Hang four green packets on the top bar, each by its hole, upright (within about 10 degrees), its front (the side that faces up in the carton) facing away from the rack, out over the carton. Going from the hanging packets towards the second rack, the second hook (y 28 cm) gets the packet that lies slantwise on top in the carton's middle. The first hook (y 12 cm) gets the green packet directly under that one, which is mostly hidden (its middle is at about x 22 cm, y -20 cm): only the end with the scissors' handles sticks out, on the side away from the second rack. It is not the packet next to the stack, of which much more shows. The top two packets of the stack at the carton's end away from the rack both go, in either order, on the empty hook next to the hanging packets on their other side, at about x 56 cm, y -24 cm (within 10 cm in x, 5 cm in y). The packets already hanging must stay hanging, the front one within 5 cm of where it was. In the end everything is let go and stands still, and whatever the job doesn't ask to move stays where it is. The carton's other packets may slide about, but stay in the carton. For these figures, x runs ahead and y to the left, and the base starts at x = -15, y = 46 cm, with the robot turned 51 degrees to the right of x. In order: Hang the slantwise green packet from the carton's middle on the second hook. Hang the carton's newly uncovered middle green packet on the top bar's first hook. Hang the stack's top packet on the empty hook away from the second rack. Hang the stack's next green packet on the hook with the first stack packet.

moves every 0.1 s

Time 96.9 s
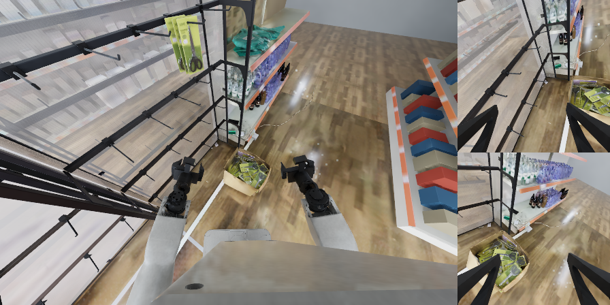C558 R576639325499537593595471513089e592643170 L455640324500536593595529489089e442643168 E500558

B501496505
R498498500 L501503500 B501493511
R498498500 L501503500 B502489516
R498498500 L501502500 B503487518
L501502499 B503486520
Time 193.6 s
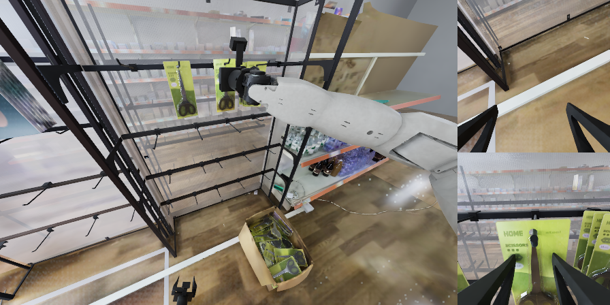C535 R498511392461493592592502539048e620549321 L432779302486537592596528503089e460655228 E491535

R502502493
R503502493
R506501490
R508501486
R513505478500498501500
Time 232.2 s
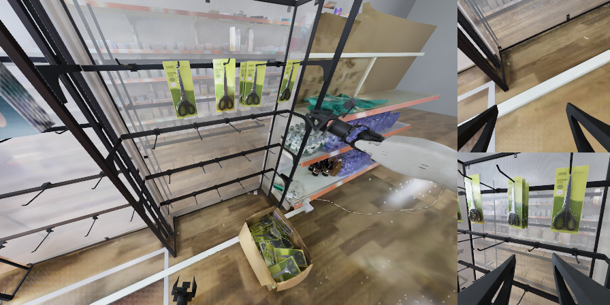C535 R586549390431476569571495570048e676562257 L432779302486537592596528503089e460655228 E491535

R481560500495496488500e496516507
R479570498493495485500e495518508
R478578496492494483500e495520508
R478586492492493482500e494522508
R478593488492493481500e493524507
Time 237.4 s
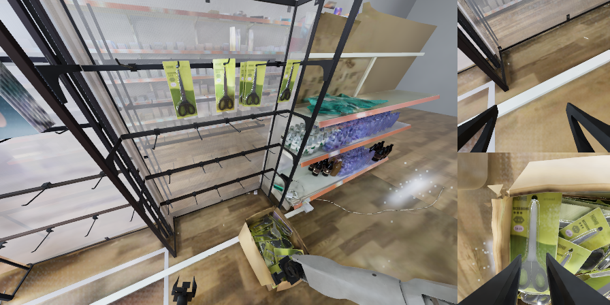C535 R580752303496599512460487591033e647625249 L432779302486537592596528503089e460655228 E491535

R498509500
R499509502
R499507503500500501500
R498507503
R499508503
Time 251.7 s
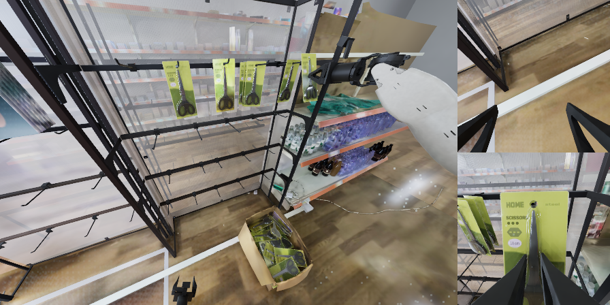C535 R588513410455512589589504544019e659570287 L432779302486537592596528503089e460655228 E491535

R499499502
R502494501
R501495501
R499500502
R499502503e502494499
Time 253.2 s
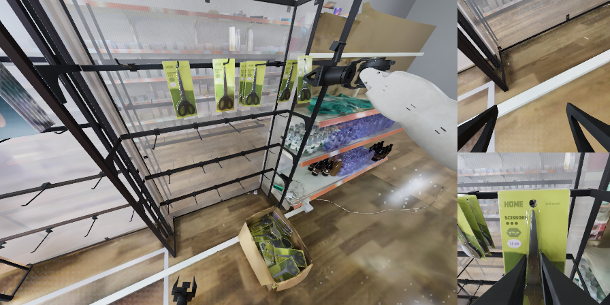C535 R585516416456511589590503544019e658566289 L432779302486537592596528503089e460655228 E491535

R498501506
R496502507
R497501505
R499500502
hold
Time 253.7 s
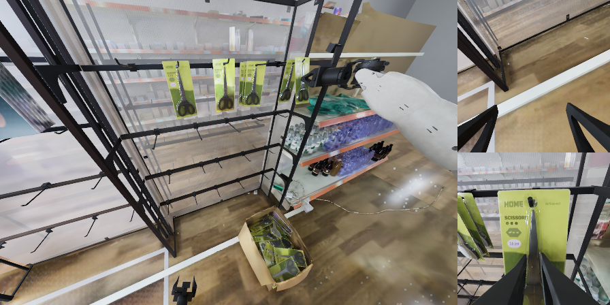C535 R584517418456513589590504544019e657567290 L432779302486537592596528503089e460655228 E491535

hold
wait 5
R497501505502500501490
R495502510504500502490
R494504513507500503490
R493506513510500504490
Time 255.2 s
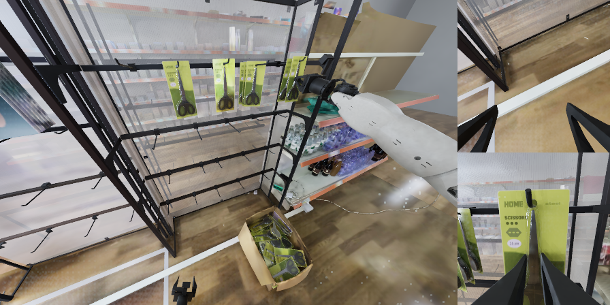C535 R581518427457481588590502544019e652574293 L432779302486537592596528503089e460655228 E491535

R497506507508500503490
R497504507508500503490
R497505507507500504490
R497506505505500503490
R498506503
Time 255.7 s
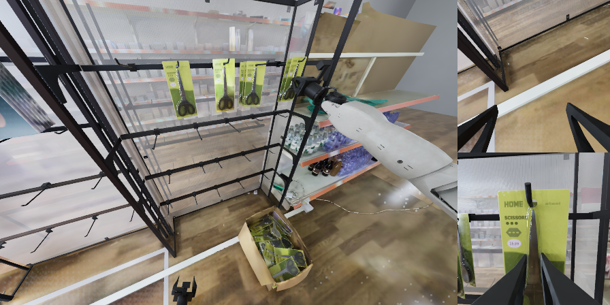C535 R579518430459469586590501544019e649578295 L432779302486537592596528503089e460655228 E491535

R499503500
hold
hold
hold
hold
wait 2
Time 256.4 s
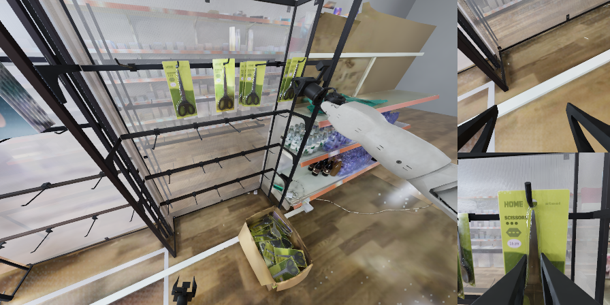C535 R579518430459469586590501544019e649579295 L432779302486537592596528503089e460655228 E491535

R500502500
R500502501500500500531
R500502500500500500531
R500502500500500500526
R500503501500500500506
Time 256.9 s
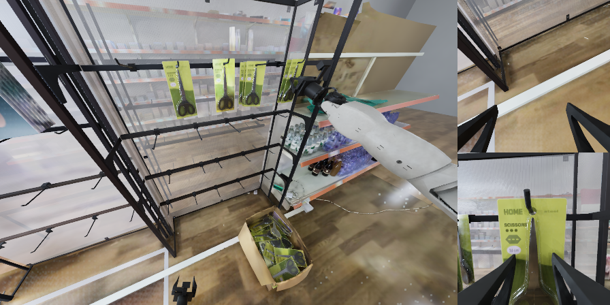C535 R580518430459468585590501544048e649579295 L432779302486537592596528503089e460655228 E491535

R499504501
R499504500
R499503500
R501503498
R502502495
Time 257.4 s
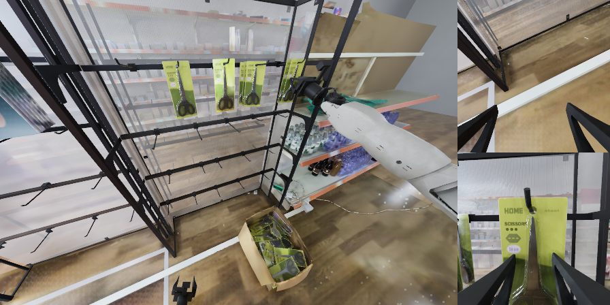C535 R579518429459468585590501544048e650579295 L432779302486537592596528503089e460655228 E491535

R502502494
R503501493
R507500490
R508501487
R510504479499500499500
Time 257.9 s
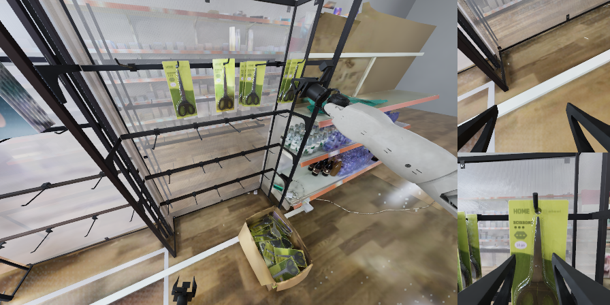C535 R580518425458468585590501545048e652578292 L432779302486537592596528503089e460655228 E491535

R512506472
R513511468497502498500
R513516468495503498500
R510518471495503497500
R507513482497502498500
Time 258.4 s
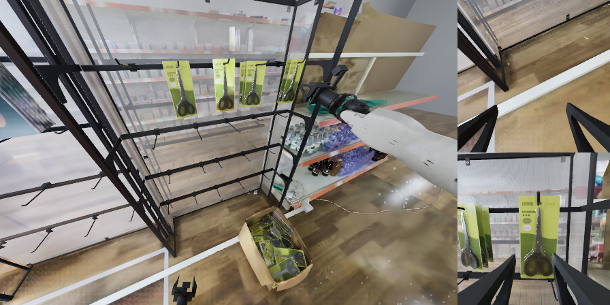C535 R585523410460474588591501542048e665573277 L432779302486537592596528503089e460655228 E491535

R506510485498501499500
R506508485498501499500
R503510485498501498500
R505508488
R505506491498501500500
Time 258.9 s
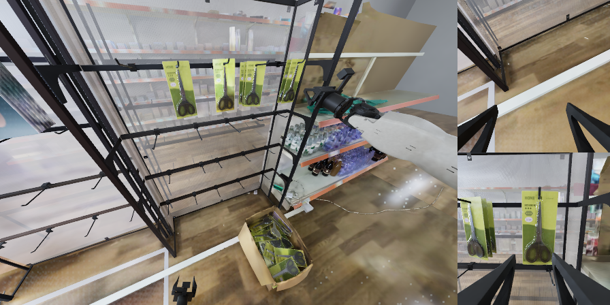C535 R587526404461477589591500541048e669569270 L432779302486537592596528503089e460655228 E491535

R504506493
R502505493499501499500
R503506493
R502505493499501499500
R503505494
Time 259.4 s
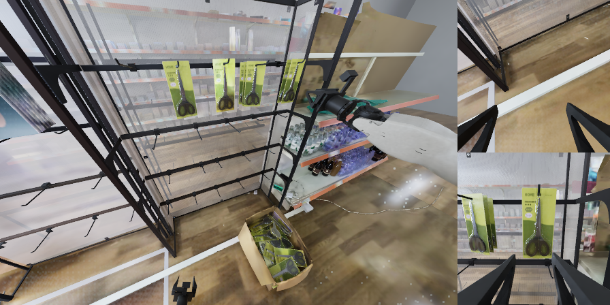C535 R588527400461478590592500539048e671566267 L432779302486537592596528503089e460655228 E491535

R502503497
R501503499
R500502499
hold
R500502500
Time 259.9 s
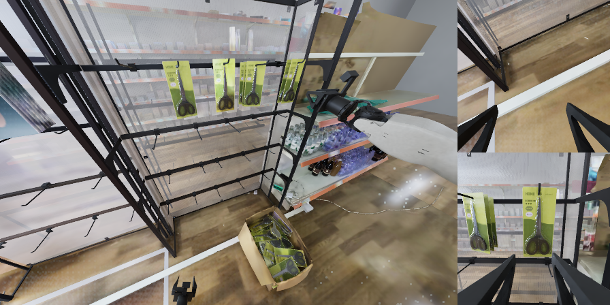C535 R589528400461479590592500539048e672566266 L432779302486537592596528503089e460655228 E491535

hold
hold
hold
hold
hold
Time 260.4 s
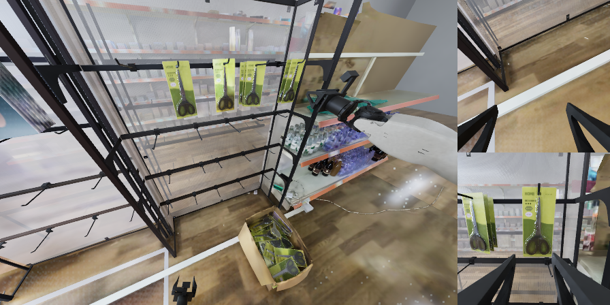C535 R589528400462479590592500539048e672566266 L432779302486537592596528503089e460655228 E491535

hold
hold
hold
hold
hold
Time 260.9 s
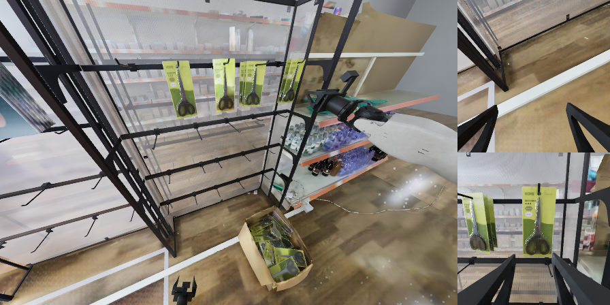C535 R589528400462479590592500539048e672566266 L432779302486537592596528503089e460655228 E491535

done
